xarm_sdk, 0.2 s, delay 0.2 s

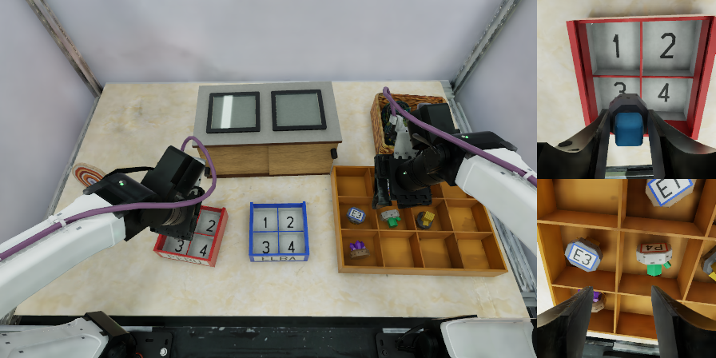R 287 -253 102, 31 12 -95, 5 -99 -11, 52. L 235 197 91, 40 4 -91, -20 -97 -13, 34. Camera -5 -5 709, 50 2 -87, 0 -100 -2
right.set_servo_cartesian([287.4, -253.1, 101.8, -173.5, -18.0, 0.6])
right.set_gripper_position(508)
left.set_servo_cartesian([235.4, 196.9, 91.2, -172.1, -22.6, -14.9])
left.set_gripper_position(330)

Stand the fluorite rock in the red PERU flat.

right.set_servo_cartesian([293.3, -278.9, 91.3, -179.6, -22.1, 2.3])
right.set_gripper_position(513)
left.set_servo_cartesian([229.8, 212.2, 87.7, -167.2, -19.2, -14.6])
left.set_gripper_position(227)
